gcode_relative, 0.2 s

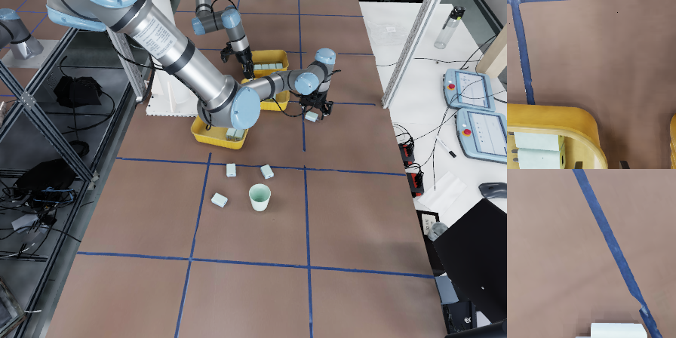R 645 -116 21, 0 0 -100, -90 43 0, 83. L 355 78 57, 30 -11 -95, 5 99 -10, 36. Camera 440 -1126 1017, -4 57 -82, 100 6 -1

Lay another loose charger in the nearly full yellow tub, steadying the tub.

T1 G91 G1 X0.0 Y0.0 Z-2.3 A0.0 B0.0 C0.0 S82.9
T2 G91 G1 X0.2 Y-0.1 Z-0.3 A0.0 B0.0 C0.0 S35.7
